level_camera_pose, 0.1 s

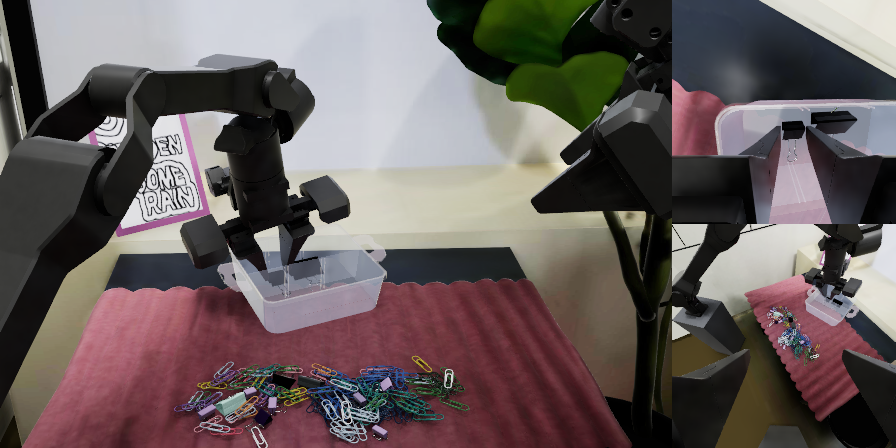R 154 190 449, -67 67 33, 45 0 89, 86. L -73 439 749, 8 98 20, 90 -16 41, 23. Camera 462, 0 45 89, 100 0 0
R538548362433567533545500589086 L482610437508598520590484541023

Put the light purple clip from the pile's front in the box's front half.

L482605437509597522590482540025
